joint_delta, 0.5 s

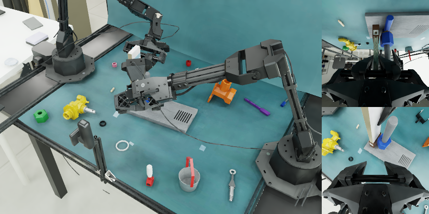R joints 25 27 -4 -39 60 93, -97 32 98, 46 38 -81, 65 -76 1, 64. L joints 23 10 18 -44 81 -58, 1 106 140, -71 -10 -70, 12 -99 1, 16. Camera -682 -439 796, 61 40 -69, 55 -84 0

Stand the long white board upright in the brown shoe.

R500500500500500500501 L500511516494478521484
